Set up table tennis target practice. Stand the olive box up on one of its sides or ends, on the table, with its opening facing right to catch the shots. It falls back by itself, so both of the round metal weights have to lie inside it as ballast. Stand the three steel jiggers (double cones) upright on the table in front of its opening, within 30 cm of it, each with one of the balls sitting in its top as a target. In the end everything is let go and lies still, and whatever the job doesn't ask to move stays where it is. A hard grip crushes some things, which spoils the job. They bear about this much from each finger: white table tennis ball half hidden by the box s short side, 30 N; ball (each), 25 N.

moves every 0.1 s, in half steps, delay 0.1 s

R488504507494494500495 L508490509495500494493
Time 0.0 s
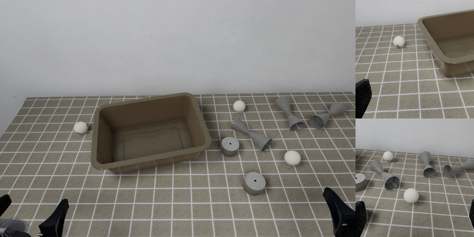C546 R575594293497529596600494505100 L433594292505532594600504493100

R474510515487486500495 L513480519489500488493
R456516526481478501490 L521466542483500480484
R443516535479472500493 L526454560481496473488
R434522538479470500489 L526462585480492471482
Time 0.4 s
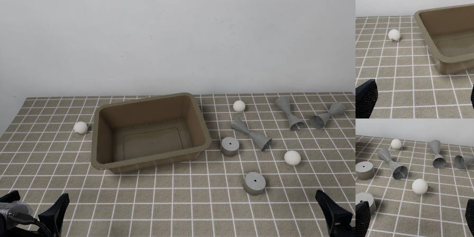C546 R570599296488541590599495516089 L435592296507543590600496494082

R429528541477470499492 L526474600478488468488
R426540538477470499492 L521498615478482470487
R424548536478472497495 L519516623477478472493
R429554528480474498500 L514538619480478477495
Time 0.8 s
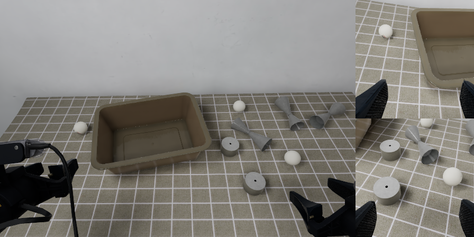C546 R559608300473556578594498533077 L438592312508556583598481504064

R434558524482476497500 L509552614481476482500
R449546518488482498500 L507550588485480487500
R459534512492486498500 L503544566490484493500
R474516511498492499500 L503520539497490495500
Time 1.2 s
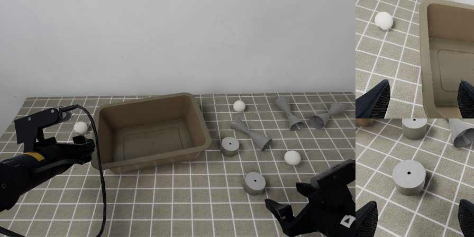C546 R551618301467566567590501543077 L439602327503565576595474518063

R484502510 L504506522
R493494510 L505496512
R493494508 L505494510
R493494508 L504494507
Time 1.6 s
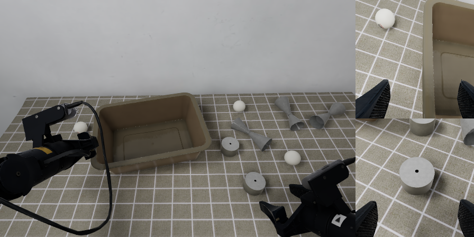C546 R550619301466567566590501545077 L439604329502566575594474521063

R495494509 L504496507
R496496507 L502496507
R496498505 L503498505
hold
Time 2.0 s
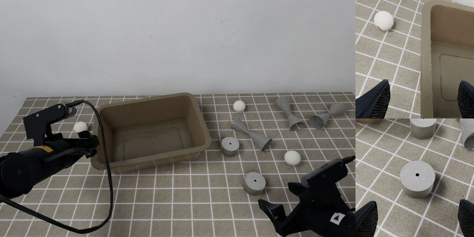C546 R549618302466566567589501545077 L439603330502565576594474520063

hold
hold
hold
R493512515 L499514518499500502500
R486522531 L497528537499498504500
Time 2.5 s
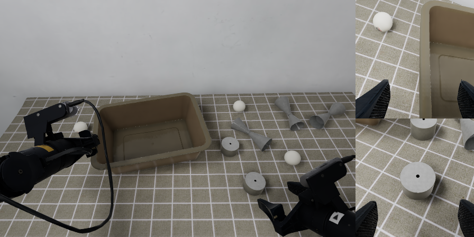C546 R549619303466566567589500545077 L440604330502565576594474520063

R476534551 L500544556
R473544561 L501552567
R472544558 L502550563
R476542551 L502544557
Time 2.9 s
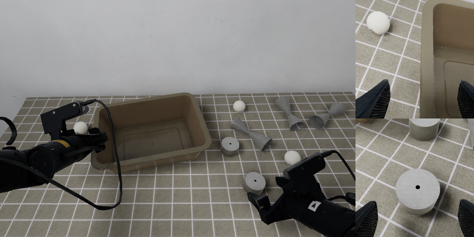C546 R545626312466567567590501545077 L440613340501566575595476520063

R483530535 L498530541
R487520523 L496520528
R493508510 L495508515
R497504503 L494502506
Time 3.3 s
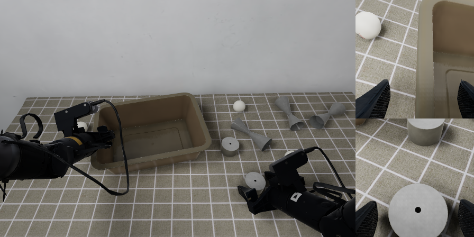C546 R542631316466566567589501545077 L441617345501566575595476520063

L493500502
L494498500
L494498500
L494500500
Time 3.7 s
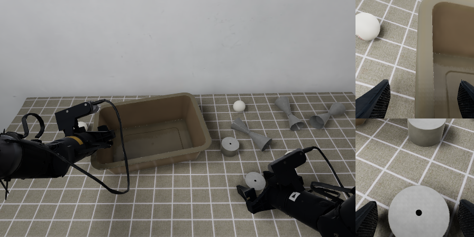C546 R542631317466566567589501545077 L441617346501566575595476520063

R501500498498498499460 L496500501501498498460
R501500498498498499460 L498500499501498498460
R501500498498500499460 L498500499500498500460
R501500498500500500460 L499500498498500499472
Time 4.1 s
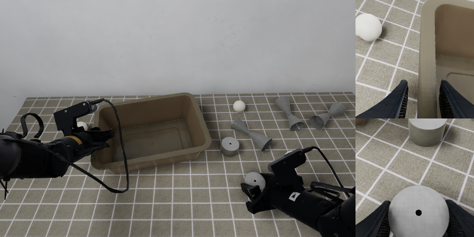C546 R542631317466566567589501545050 L440617346501565576594475521015

R501500498498500499460 L499502498498500499485
R500500500500500500460 L499502498498500499486
L501502498498500501486
L501502498498500499486
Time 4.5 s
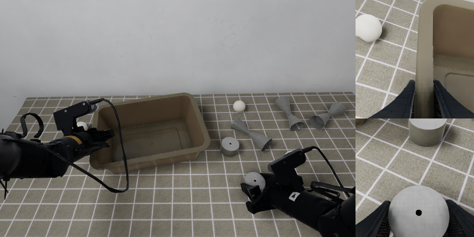C546 R542631317466566567589501545050 L440617346501565576594475521014

hold
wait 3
L489498507499502502490
L478494516499506502490
L465478527499510510490
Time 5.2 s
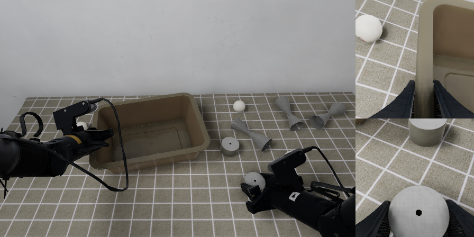C546 R542631317466566567589501545050 L439617347501566575595475520014

L457462537499512516490
R500480500 L454434547498512529490
R499462502 L451410550497512537490
R493440508498500499490 L457392554497516543490
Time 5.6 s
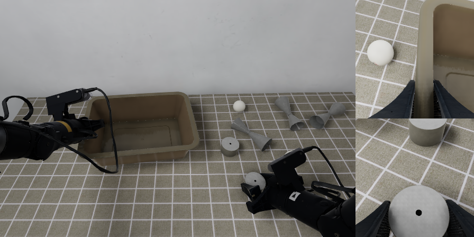C546 R542629316466567566589501545050 L432609353498568573598487515014

R486428519499498502490 L465384554499518546490
R469428541498496501490 L477380556499522550490
R455436558498494501490 L486378554501522552490
R438452581496492499490 L501380551503522557490
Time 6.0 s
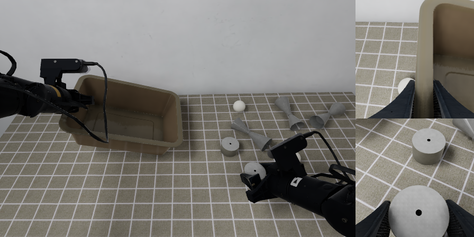C546 R539620321465569564588501547050 L425593362487569571599514505014

R426464599496490499490 L519386548505522560490
R417476609497490497490 L545398539506518562490
R414486610495490494490 L564408530507514561490
R414488610498492491490 L587426518507508559490
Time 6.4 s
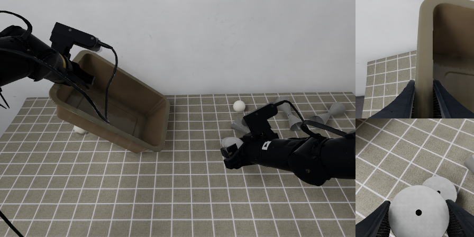C546 R526616338463571560586500552050 L430576368472562573588548494014

R414488612501494490490 L599438511507506559490
R423486602505496489490 L602456502509502553490
R430486592507498490490 L597468498510502549490
R447486570506500494490 L576480496510500536490
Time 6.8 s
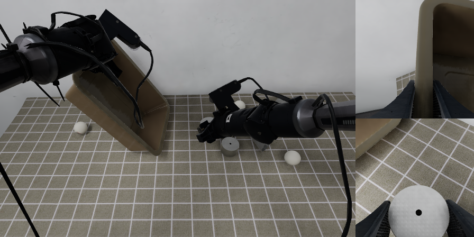C546 R514616355466573560584494555050 L447568369458548577569572493014

R460486550506502495490 L557490497506500527490
R477486528 L534496500504500516490
R487486515 L516500501502500507490
R493486508 L508502502
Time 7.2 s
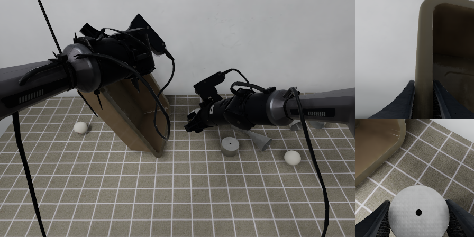C546 R510616361468573561584491554050 L454567369453541578561579495014

R494486506 L505502504
R494484506 L505502504
R494484506 L503500503
R494486506 L503500503
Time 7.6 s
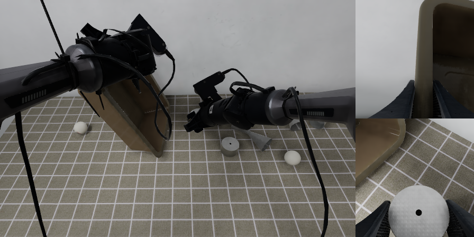C546 R510616361468573561584491554050 L454567369453541578560579495014

R494490505
R498494501
hold
hold
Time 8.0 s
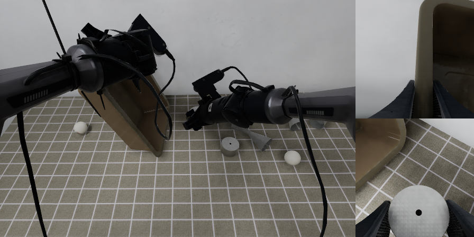C546 R509615362468572561584491554050 L454567369453541578560580495014

hold
R477492514
R451486529502502499490
R420488543504504501490
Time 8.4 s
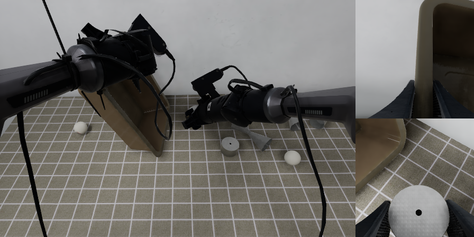C546 R506613364468572562584491554050 L454567369453541578560580495014

R404498548502506501490
R396520546500508500490
R397538544497510497490
R411556531497510497490
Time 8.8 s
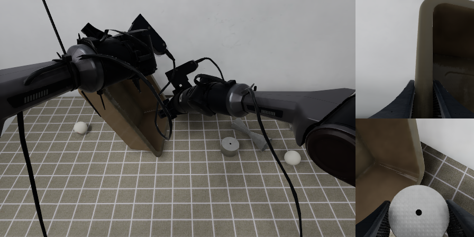C546 R488614373470570565586490551050 L454567369453541578560580495014

R427566522495508496490
R453562511496506499490
R470552508
R484534504
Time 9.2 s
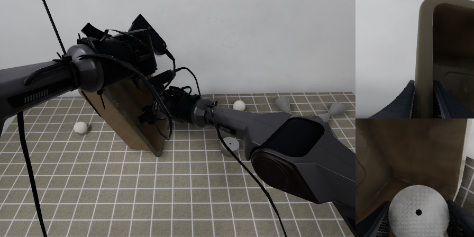C546 R478625375473572564587490548050 L454567369453541578560580495014

R492520506
R497508503
hold
R499500502500502500516
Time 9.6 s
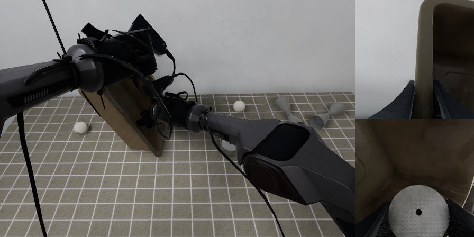C546 R477627375473572564587490548050 L454567369453541578560580495014

R499500502500502500516
R499500502501500498514
R502508499
R505514497
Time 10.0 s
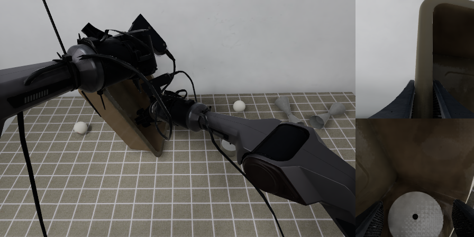C546 R476625376472571565588491547065 L454567369453540578560580495014

R505512497
R505510497
R503510497
R502508499
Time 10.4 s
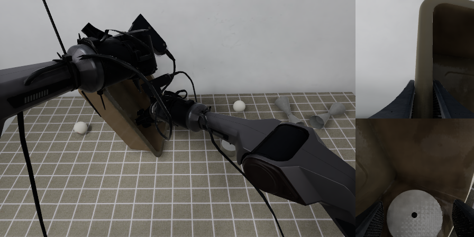C546 R476626376473571565588490547065 L454567369453540578560580495014

R502508499
R502506499
R502504499
hold
hold
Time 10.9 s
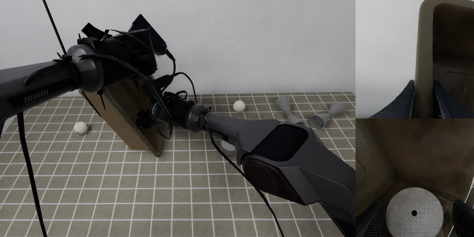C546 R477627376474572565588490547065 L454567369453540578560580495014

hold
hold
R502482492
R507466485
R518448476
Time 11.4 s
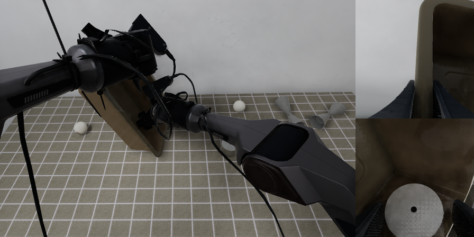C546 R478628374475573564587489547065 L454567369453540578560580495014

R528430471
R545432461499500510500
R559440457497498516500
R573454447495496524500
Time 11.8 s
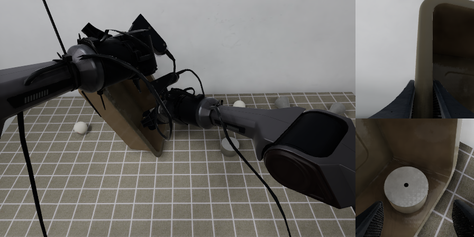C546 R484619366473574562586490550065 L454567369453540578560580495014

R590462444491498531500
R597470435493504536506
R598470432497508539506
R592476430503512539506
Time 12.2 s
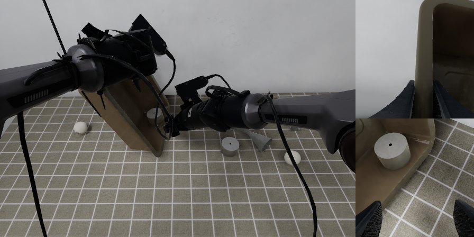C546 R501616354463573557587506549071 L454567369453540578560580495014

R564478455506512527500
R570482454512518522500
R587492447519526514500
R614504434523532507500
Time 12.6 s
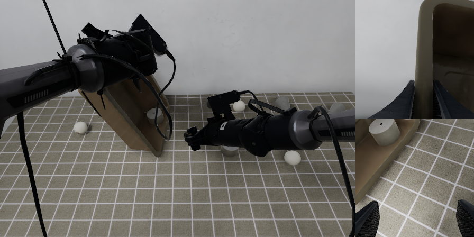C546 R513616342459567561589515543074 L454567369453540578560580495014

R619512438525532493500
R613512444525532487500
R586504464522524484500
R564500476519518485500
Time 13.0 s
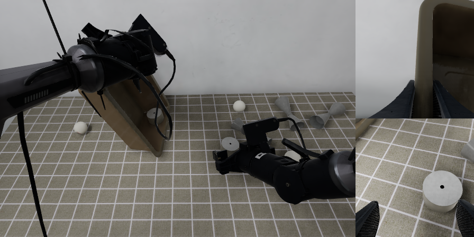C546 R532621331474563573595505529074 L454567369453540578560580495014

R536492492513510491500
R516488501509506497500
R505486506506504500500
R503488505506504502500
